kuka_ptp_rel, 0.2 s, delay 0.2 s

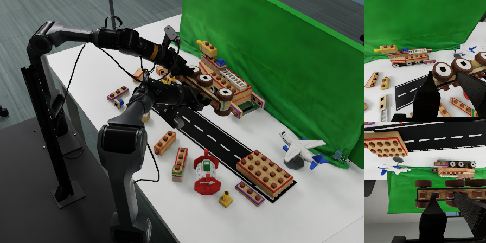R joints 48 91 -68 -64 44 -98, 379 -74 236, 87 3 -49, -4 100 -2, 45. L joints -43 93 -84 36 40 -47, 402 50 273, 78 -20 -59, -22 -97 4, 58. Camera -192 -832 994, 41 62 -67, 84 -55 0

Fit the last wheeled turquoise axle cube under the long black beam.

R: GRIP(0.0)
L: PTP_REL {A1 -0.25, A2 -0.22, A3 -0.25, A4 -0.06, A5 0.50, A6 0.08}
L: GRIP(57.2)
